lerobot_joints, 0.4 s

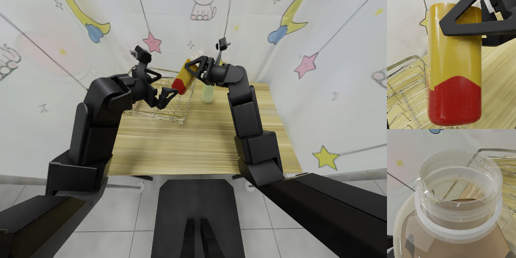R joints -27 -1 15 -98 -62 -4 57, 615 30 265, 50 86 -12, 56 -42 -71, 57. L joints 18 -26 -12 121 42 -18 -59, 535 115 262, 68 -64 -35, -72 -68 -14, 88. Torso joints 80. Base. Camera 217 26 508, 50 0 -87, -1 -100 0
{"right_j1.pos": -27.2, "right_j2.pos": -0.7, "right_j3.pos": 14.8, "right_j4.pos": -97.7, "right_j5.pos": -62.2, "right_j6.pos": -3.6, "right_j7.pos": 57.1, "right_grip.pos": 57, "left_j1.pos": 18.4, "left_j2.pos": -26.2, "left_j3.pos": -11.9, "left_j4.pos": 120.6, "left_j5.pos": 41.5, "left_j6.pos": -18.4, "left_j7.pos": -58.7, "left_grip.pos": 88, "t1.pos": 80.0, "forward.pos": 0.0, "left.pos": 0.0, "turn_left.pos": 0.0}

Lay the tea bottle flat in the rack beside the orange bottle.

{"right_j1.pos": -27.2, "right_j2.pos": -0.3, "right_j3.pos": 14.8, "right_j4.pos": -97.4, "right_j5.pos": -62.2, "right_j6.pos": -3.7, "right_j7.pos": 57.0, "right_grip.pos": 52, "left_j1.pos": 18.4, "left_j2.pos": -26.2, "left_j3.pos": -11.9, "left_j4.pos": 120.6, "left_j5.pos": 41.5, "left_j6.pos": -18.4, "left_j7.pos": -58.7, "left_grip.pos": 90, "t1.pos": 80.0, "forward.pos": 0.0, "left.pos": 0.0, "turn_left.pos": 0.0}
